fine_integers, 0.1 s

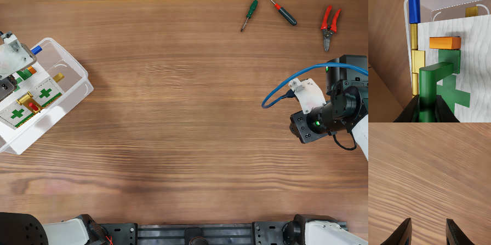R 253 -254 146, 16 7 -98, 37 -93 -1, 30. L 353 418 239, 49 16 -85, -65 -58 -49, 12. Camera 62 27 786, 31 0 -95, -2 -100 0
25330,-25386,14582,-30364,-5847,-2651,2984,35338,41787,23936,-24383,11805,-5471,1219

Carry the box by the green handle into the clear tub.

25353,-25386,14586,-30356,-5842,-2679,3010,36322,45053,27393,-23559,11192,-6218,0
